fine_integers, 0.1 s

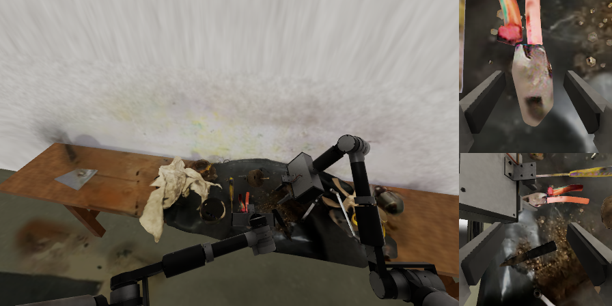R 575 -192 191, 3 50 -87, 100 -5 0, 50. L 571 -89 26, 50 -1 -86, -2 -100 0, 48. Base. Camera 143 1 804, 73 -1 -68, -1 -100 0
57475,-19161,19066,-19802,-18870,-5308,4998,57119,-8886,2640,30256,-302,8163,4780,0,0,0

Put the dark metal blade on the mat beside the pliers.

57466,-19155,19041,-19809,-18876,-5295,4837,57088,-8933,3894,30248,-320,8175,4703,1,0,-2
